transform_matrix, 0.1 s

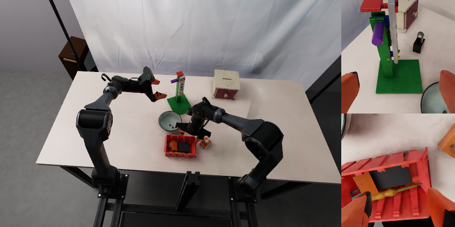R 208 -52 112, -12 12 -99, -24 -97 -9, 63. L 425 100 215, 34 -79 -50, -92 -40 1, 90. Camera -193 48 943, 54 0 -84, 2 -100 2
right matrix: 0.964 -0.239 -0.119 0.208 -0.225 -0.967 0.122 -0.052 -0.144 -0.091 -0.985 0.112; gripper: 0.063
left matrix: 0.207 -0.916 0.344 0.425 -0.459 -0.402 -0.793 0.100 0.864 0.006 -0.503 0.215; gripper: 0.090

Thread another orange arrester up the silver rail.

right matrix: 0.920 -0.352 -0.172 0.205 -0.331 -0.934 0.137 -0.089 -0.209 -0.069 -0.976 0.116; gripper: 0.065
